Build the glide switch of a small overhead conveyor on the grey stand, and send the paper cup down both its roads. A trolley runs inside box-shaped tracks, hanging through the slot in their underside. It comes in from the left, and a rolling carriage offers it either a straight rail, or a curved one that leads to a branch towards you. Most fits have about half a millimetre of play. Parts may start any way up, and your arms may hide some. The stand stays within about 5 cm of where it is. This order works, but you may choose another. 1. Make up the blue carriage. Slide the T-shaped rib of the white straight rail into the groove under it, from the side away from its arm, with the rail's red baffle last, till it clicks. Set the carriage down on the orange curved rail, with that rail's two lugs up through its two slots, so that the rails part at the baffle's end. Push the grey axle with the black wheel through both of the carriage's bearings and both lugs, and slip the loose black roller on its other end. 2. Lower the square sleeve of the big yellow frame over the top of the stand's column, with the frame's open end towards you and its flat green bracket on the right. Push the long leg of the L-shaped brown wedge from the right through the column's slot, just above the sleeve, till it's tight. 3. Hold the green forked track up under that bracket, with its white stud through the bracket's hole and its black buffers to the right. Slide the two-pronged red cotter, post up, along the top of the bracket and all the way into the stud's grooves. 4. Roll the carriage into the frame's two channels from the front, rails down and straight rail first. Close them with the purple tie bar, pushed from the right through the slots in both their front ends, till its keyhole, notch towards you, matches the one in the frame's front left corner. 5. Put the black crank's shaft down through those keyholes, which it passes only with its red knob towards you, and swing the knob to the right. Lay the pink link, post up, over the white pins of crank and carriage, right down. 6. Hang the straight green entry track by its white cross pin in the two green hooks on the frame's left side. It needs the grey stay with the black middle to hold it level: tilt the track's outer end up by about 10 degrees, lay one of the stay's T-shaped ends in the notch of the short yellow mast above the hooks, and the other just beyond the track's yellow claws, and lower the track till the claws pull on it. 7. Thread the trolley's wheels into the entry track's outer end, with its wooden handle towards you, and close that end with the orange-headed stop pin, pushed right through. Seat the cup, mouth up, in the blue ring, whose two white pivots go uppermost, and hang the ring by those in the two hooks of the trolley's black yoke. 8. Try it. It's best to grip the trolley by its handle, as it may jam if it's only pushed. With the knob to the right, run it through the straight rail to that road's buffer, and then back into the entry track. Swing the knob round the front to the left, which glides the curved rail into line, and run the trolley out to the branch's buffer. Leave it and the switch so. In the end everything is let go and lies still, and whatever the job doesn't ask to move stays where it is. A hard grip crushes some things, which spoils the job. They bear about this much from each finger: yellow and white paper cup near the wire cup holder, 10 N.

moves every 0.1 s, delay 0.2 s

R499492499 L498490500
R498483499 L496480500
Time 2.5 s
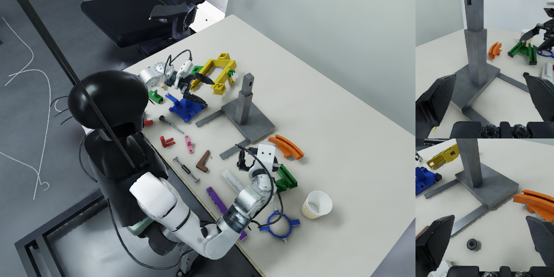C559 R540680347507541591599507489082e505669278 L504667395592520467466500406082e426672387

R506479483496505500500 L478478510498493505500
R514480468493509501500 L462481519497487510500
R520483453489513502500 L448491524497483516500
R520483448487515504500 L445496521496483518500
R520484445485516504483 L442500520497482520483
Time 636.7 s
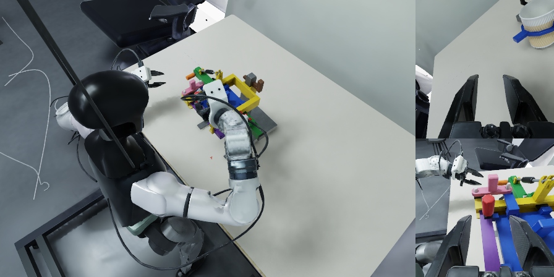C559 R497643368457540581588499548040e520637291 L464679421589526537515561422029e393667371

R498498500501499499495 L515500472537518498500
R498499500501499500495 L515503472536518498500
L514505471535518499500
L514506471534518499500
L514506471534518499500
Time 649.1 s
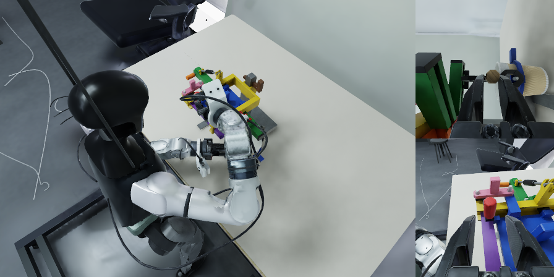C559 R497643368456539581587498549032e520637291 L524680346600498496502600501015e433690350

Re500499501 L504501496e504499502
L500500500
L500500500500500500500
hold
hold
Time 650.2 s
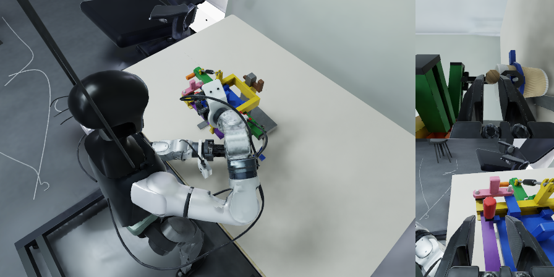C559 R497643368456539581587498548032e520637291 L524680346600498497502600501015e433690352

L479498526
L477500530
L476500532
L476499533
L475499534
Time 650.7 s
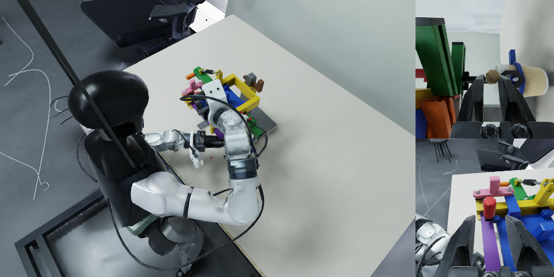C559 R497643368456539581587498548032e520637291 L516680357600498496502600501015e425689358

L474498535
L474499535
L474499534
L475499534
L475499535
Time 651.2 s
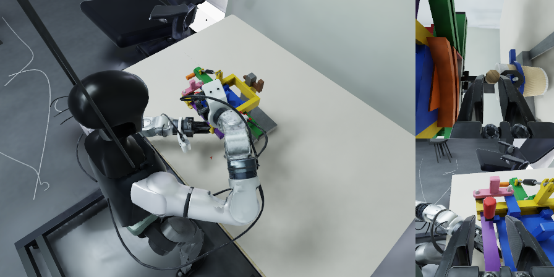C559 R497643368456539581587498548032e520637291 L506680371600498496502600500015e416685366

L476500534499498500500
L478500531
L482500525e486485512
L485500522e489486511
L487500519
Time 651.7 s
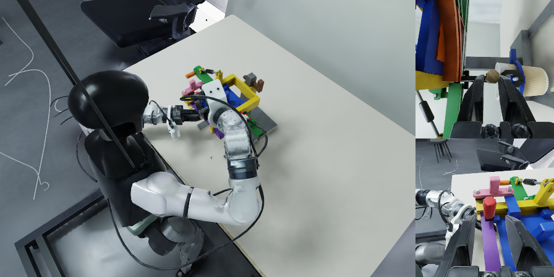C559 R497643368456539581587498548032e520637291 L498680382600497497503600499015e408680371

L489500516
L490500515
L491500515
L491500514
L491500514
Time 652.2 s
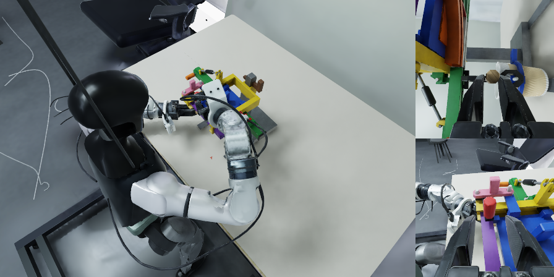C559 R497643368456539581587498548032e520637291 L494680386600497497503600499015e406677374

L491500515
L492501513
L493500510
L495500508
L496500507
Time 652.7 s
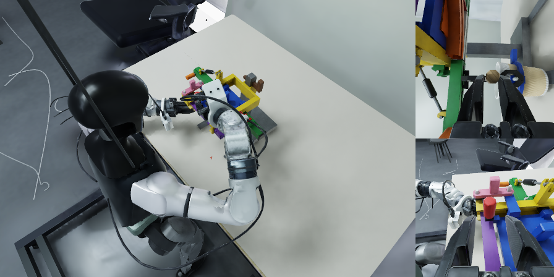C559 R497643368456539581587498548032e520637291 L492680389600497497503600498015e405675375

L496500507
L496500507
L497500506
L498500504
L499500503
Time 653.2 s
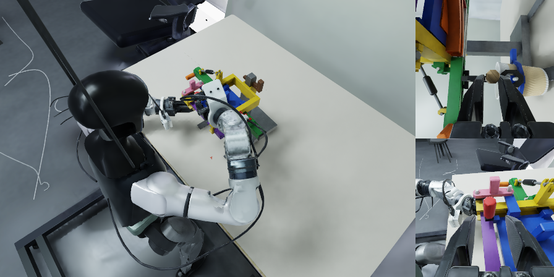C559 R497643368456539581587498548032e520637291 L492680390600498497502600499015e405675375

L500500502
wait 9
R497503506499501500500
R495505510
R495507510
R497507509
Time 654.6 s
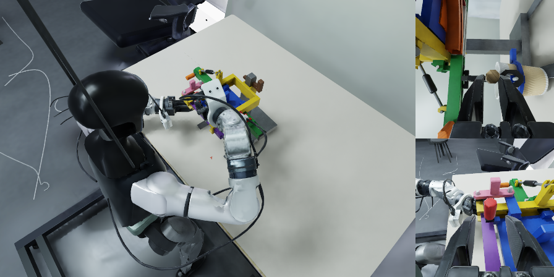C559 R495643369456539581587497549032e520637292 L491680391600498498502600499015e404675375

R497505508
R497504508
R497504507
R498504507
R498504506
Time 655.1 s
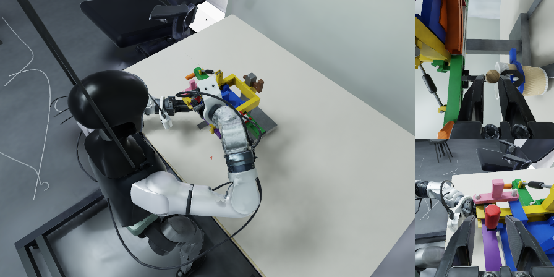C559 R493645373456540580587499549032e520639296 L491680391600498498502600499015e404675375

R498503506
R499502504
R500501503
R501500502500500499495
R500500501500500499495
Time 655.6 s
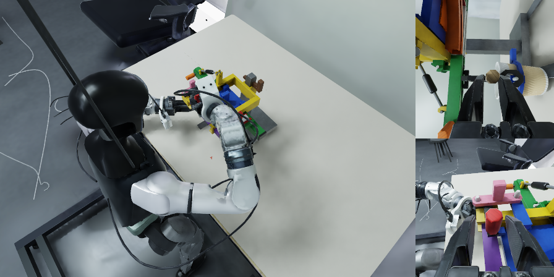C559 R492646374456540580587499549032e520639298 L491680391600498498502600499015e404675375

R500500501500500500492
R500501500500500500492
R500501500499500500492
R500501500500500500492
R500501500500500500492
